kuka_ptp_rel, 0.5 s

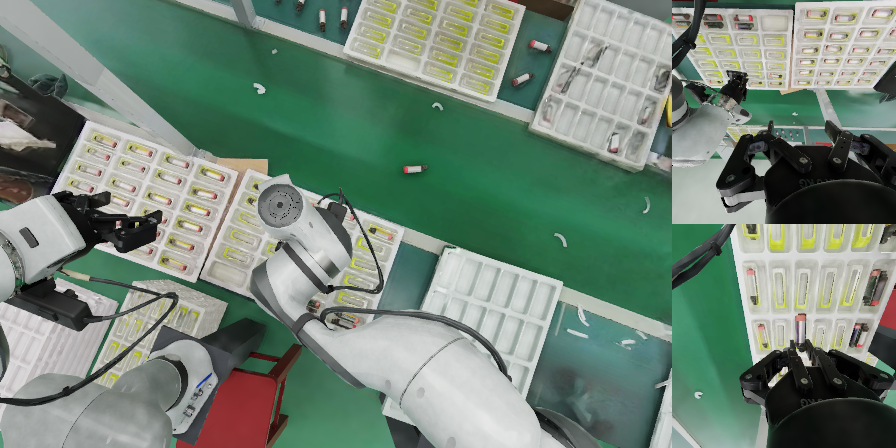R joints 31 42 26 -90 -19 130 -25, 428 215 102, -1 7 -100, -100 1 1, 22. L joints 2 -63 9 -161 4 126 7, 350 417 398, 48 -1 -88, -1 100 -2, 88. Camera 367 76 930, 13 6 -99, 36 -93 -1

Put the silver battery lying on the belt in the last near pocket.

R: PTP_REL {A1 13.27, A2 6.31, A3 -0.49, A4 11.85, A5 -2.29, A6 -8.16, A7 10.32}
R: GRIP(0.1)
